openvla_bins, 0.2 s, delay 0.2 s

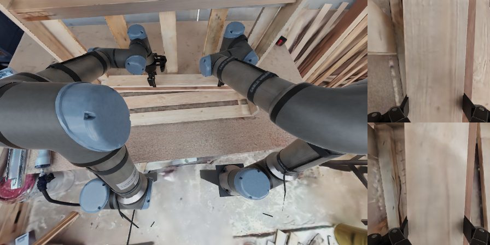R 219 -263 800, 5 34 94, -1 94 -34, 81. L -182 -263 814, 3 34 94, -1 94 -34, 81. Camera 761, 3 -34 -94

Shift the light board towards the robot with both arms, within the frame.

128 149 120 128 128 128 116 128 148 120 128 128 128 118
